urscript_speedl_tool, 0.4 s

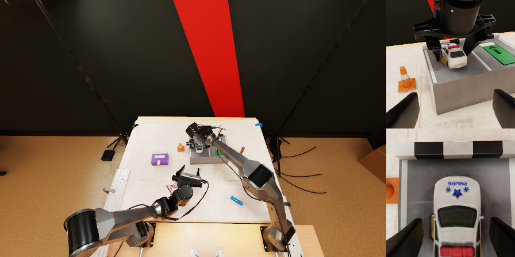R 15 769 500, -1 92 40, 100 -1 4, 62. L -30 726 329, 25 24 94, 97 -1 -25, 68. Camera 876, -2 77 63, 100 3 0

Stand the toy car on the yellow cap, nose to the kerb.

speedl(in_tool([-0.006, 0.023, -0.104, 0.14, 0.04, -0.31]), a=5) # right
rq_move(94) # right
speedl(in_tool([0.000, 0.000, 0.000, 0.00, 0.00, 0.00]), a=5) # left
rq_move(77) # left
